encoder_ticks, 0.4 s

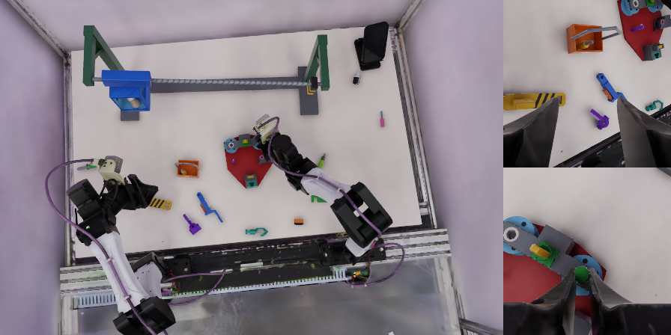R joints 33 103 47 25 1 1, 380 -51 59, 71 47 -52, 54 -84 -2, 14. L joints 26 60 50 -50 46 14, 241 293 185, 62 -49 -61, -20 -85 49, 57. Camera 40 21 1391, 19 -3 -98, -10 -99 1
2427,3219,2586,2327,2056,2056,14,2347,2732,2619,1480,2569,2203,57

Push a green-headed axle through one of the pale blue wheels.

2427,3219,2586,2327,2056,2056,24,2347,2732,2619,1480,2569,2203,57
